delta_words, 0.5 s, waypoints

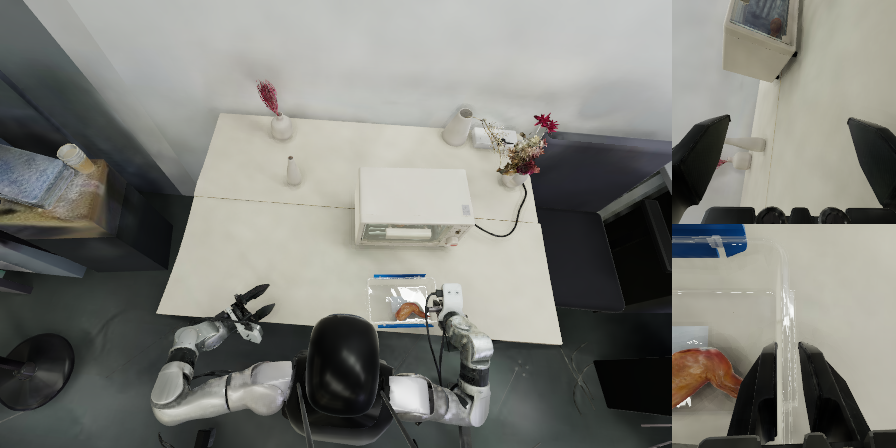R 304 931 181, -2 80 60, 100 1 2, 12. L -162 876 184, 76 21 61, 6 92 -39, 79. Camera 980, 2 91 42, 100 -2 0

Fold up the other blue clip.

R right 5 up 37 near 2 ccw 1 open 31 L right 0 tipaway 0 open 1
